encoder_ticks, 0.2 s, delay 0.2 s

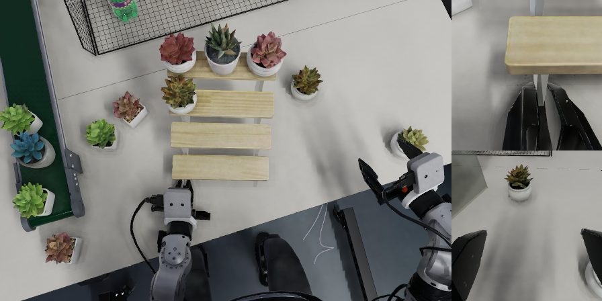R joints 4 -32 -46 -29 25 52 51, 262 -279 123, 88 30 -36, 31 -95 -3, 81. L joints 7 12 -15 -32 -10 38 10, 280 96 10, 89 -15 -43, -17 -99 -1, 8. Camera 144 29 825, 23 -3 -97, -14 -99 0
2090,1680,1529,1716,2337,2641,2627,81,2132,2180,1883,1679,1932,2477,2165,8

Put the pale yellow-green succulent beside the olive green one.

2111,1802,1466,1841,2242,2512,2507,81,2132,2180,1883,1679,1932,2477,2165,0
